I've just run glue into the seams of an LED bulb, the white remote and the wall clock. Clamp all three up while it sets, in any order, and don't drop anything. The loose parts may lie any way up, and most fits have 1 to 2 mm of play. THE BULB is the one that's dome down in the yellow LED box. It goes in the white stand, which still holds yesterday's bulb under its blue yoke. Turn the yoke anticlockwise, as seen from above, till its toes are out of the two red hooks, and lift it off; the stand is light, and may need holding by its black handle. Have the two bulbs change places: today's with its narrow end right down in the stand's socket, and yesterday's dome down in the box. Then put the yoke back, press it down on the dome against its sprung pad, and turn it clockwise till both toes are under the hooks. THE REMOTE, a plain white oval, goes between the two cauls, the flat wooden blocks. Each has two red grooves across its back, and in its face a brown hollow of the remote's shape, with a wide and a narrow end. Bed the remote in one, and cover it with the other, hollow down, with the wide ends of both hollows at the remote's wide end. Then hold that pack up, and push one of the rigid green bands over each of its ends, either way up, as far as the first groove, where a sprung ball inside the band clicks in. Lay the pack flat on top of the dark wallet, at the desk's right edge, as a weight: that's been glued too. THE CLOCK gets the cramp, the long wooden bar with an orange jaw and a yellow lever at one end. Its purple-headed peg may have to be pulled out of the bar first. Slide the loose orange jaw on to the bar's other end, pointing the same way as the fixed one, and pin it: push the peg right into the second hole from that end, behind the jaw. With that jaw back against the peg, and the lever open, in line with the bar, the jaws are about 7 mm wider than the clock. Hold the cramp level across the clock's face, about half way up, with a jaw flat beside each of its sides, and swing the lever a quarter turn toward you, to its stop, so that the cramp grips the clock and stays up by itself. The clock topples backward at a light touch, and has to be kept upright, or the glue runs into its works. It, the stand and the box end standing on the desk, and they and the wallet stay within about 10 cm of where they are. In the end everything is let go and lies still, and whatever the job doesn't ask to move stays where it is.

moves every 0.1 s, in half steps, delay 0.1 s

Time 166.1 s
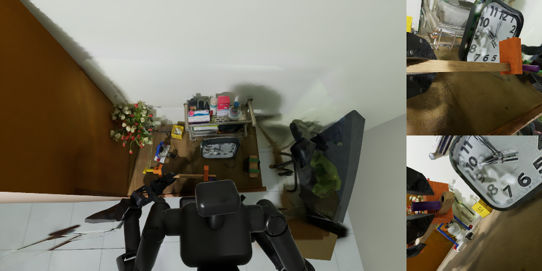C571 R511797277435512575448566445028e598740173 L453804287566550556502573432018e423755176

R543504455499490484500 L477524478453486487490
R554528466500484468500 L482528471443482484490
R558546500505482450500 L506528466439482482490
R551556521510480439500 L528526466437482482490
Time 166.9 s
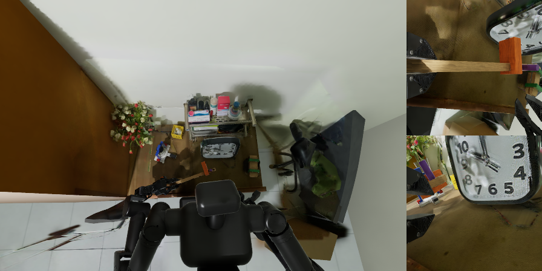C571 R527810279446544571512588454028e599734171 L464816274570568522538492408018e419754177

R488512529522512469500e421528477 L624512472453490483490
R489510521517510481500 L617506482463490485490
R491506509509504491500 L591502490475492490490
R496502504 L566498496482496493490
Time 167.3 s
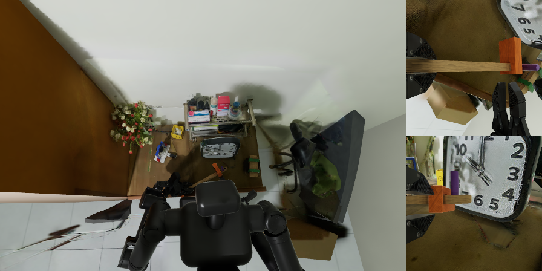C571 R526813283458543580525590465028e588738168 L486819268575566507543460419018e421761183

Re519506509 L532498502492498495490
Re519504509 L510496505
R496498498
hold
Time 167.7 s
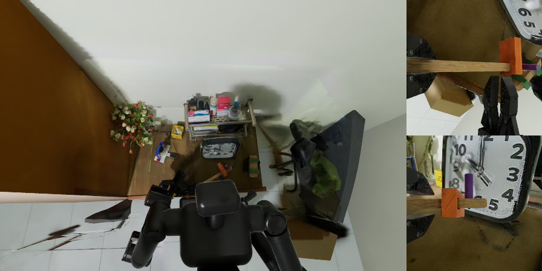C571 R526812283458543580525590465028e589739168 L490819268576564506543456421018e422764186

hold
hold
hold
hold
hold
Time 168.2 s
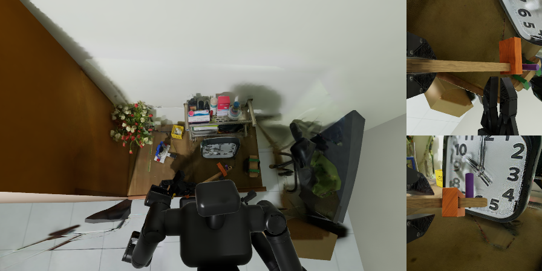C571 R526812283458543580525590464028e589740169 L490819268576564506543456421018e423764186

hold
R491506517
R484512533496498498500
R483512539
R487510537e506542528
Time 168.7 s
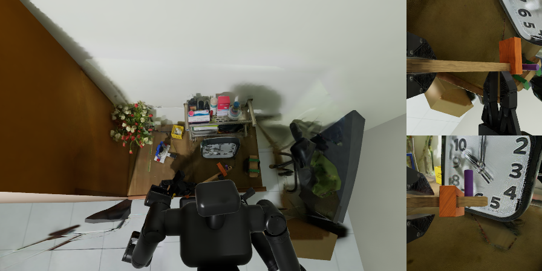C571 R524814288458545579527589463028e589744171 L490819268576564506543457421018e423764186

R500508524e520526525
R513500517
R517498511
R519498513
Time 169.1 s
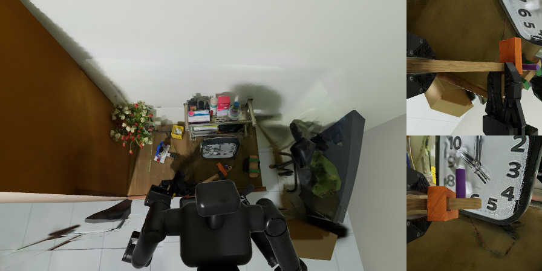C571 R525815292458545579526589463028e591748174 L490819268576564506543457421018e423764186

R511500509
R506500504
hold
hold
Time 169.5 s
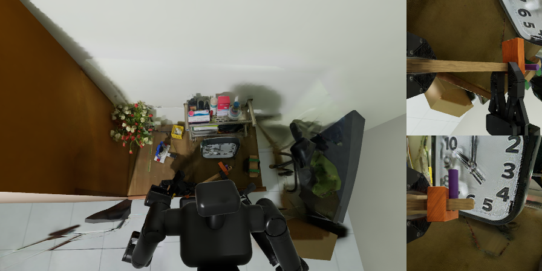C571 R526815292458545579526589463028e592748175 L490819268576564506543457421018e423764186

R481502489
R461502477
R440504464495488508500
R433504457493476512500
R435502457493468512500
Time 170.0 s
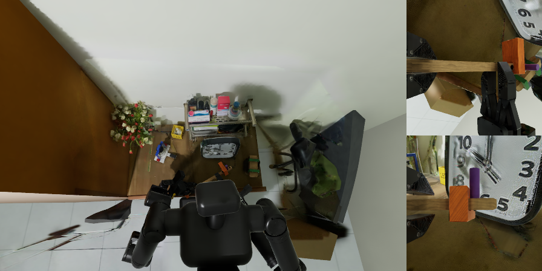C571 R516816286450545574526589463028e592749175 L490819268576564506543457421018e423764186

R433500457491466513500
R435500459491466513500
R435500459493466514500
R444502464493470510500
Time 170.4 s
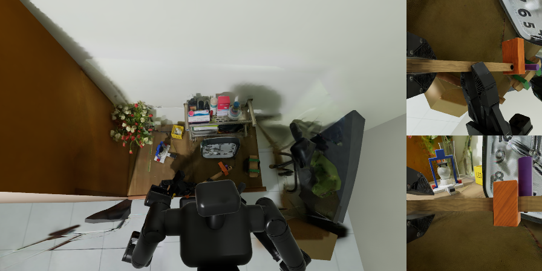C571 R502816277429543556526589463028e599752182 L490819268576564506543457421018e423764186

R454502471493476508500
R475500486498488506500
R492500497
hold
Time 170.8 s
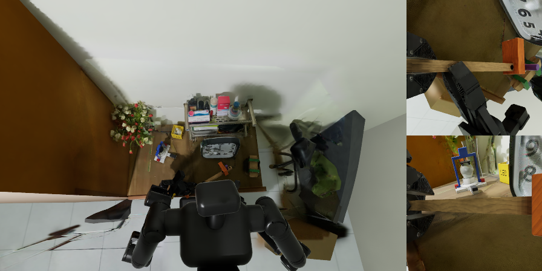C571 R496816274422542547526589464028e601755186 L490819268576564506543457421018e423764186

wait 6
R496504500
R494506502498498500500
R496504504
R500502504
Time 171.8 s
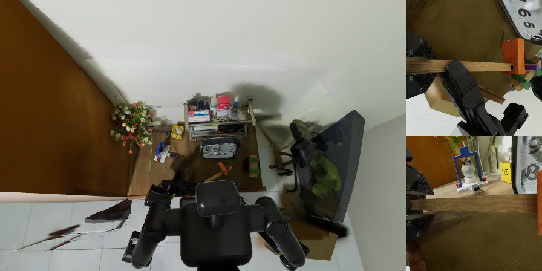C571 R495817274422542546526589463028e601756187 L490819268576564506543457421018e423764186

R500502500500500500472
R500502500500500500472
R500500500500500500481
R500500500500500500485
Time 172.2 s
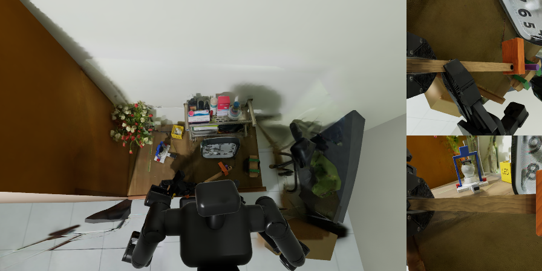C571 R495817274422542546526589463016e601756187 L490819268576564506543457421018e423764186

R500500500500500500485
R500500500500500500485
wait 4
L500500500500500500520
L500500500500500500520
L500500500500500500517
L500500500500500500507
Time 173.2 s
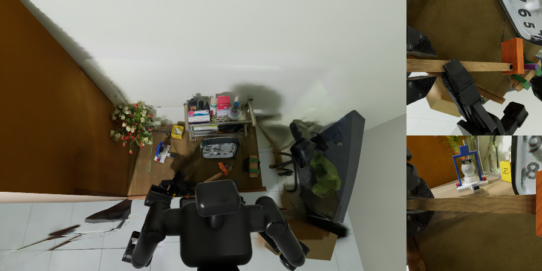C571 R495817274422542546527589463016e601756187 L490819268576564506543457421035e423764186

hold
hold
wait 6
L482484499
L462468497
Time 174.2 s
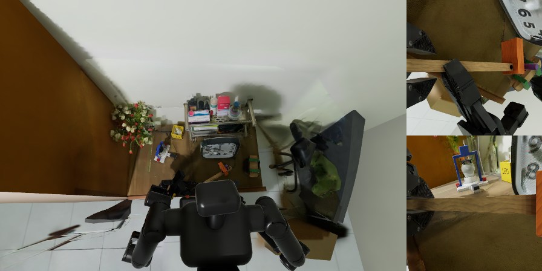C571 R495817274422542546527589463016e601756187 L489817268577564506542456421036e421764186

L443462518512508503500
L433462538522516503500
L427468573536514496496
L427476601547512489500
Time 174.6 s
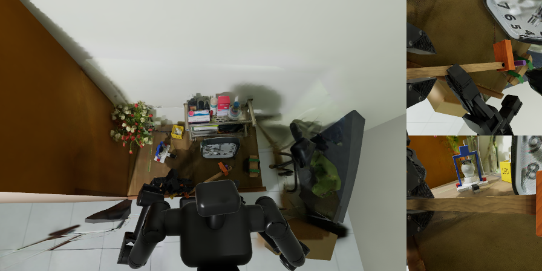C571 R495817274422542546527589463016e601756187 L478808276579561508533469411036e419763187

L426480611547490481493
L428474615546472473494
L437472598536460474495
L444470586532456478500e549516493
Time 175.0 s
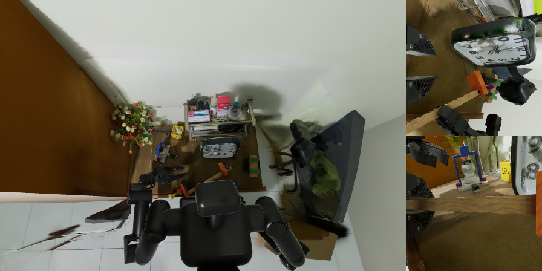C571 R495817274422542546527589463016e601756187 L464803297583541537543493410029e424767189

L462474560523466484500e527504490
L474488534513476489500
R525494512506506502490 L487494517506486494500
R549490523510512505490 L496500504e482488493
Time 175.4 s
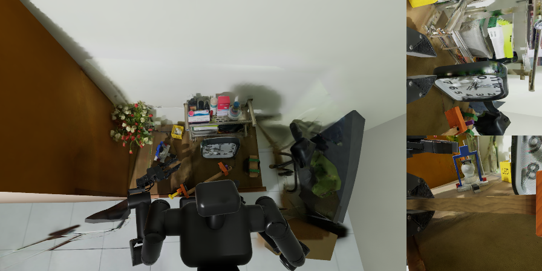C571 R496816275422540548524590465016e602755187 L459798307578527557559500419028e429768187

R578490535516520503490 Le468484494
R591484542522524505490 L502506494
R591484552526530508490 L502504498
R582480564529536510490
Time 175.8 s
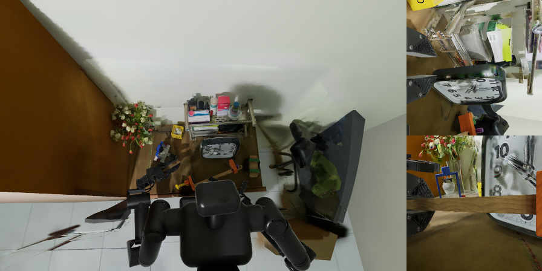C571 R513811284429526566514596477016e602752184 L459798307577528557560500420028e427767187

R549476577531538512490e427530477 Le480490501
R520476588531536512490e408554492 Le478490499
R501480576523528510490 L500504496
R490486557516518505490
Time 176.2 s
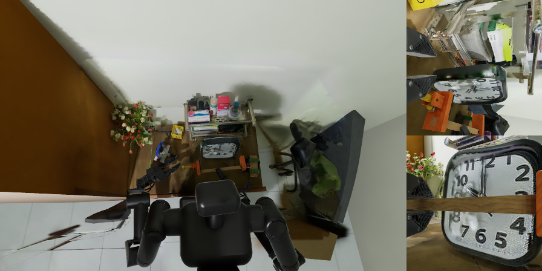C571 R519806300447505584502600496016e591756181 L459798307577528557560500420028e425766187

R492494530508508503490
R497498512e501510510
hold
hold
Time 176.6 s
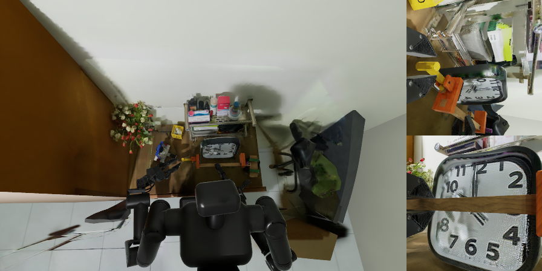C571 R518805304450501586501600499016e586760183 L459798307577528557560500420028e425766187

hold
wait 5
R498500506 L509506515
R495498514 L518510529
R495498520 L524510538
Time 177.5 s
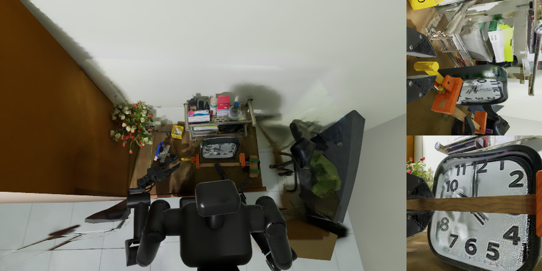C571 R518805305450501586501600499016e587761184 L460800309577528557560500420028e425767189

R495498520e514514523 L524506538502502500500
R497498518e518512523 L522504536
R495498514 L520504533
R497498508 L511502521
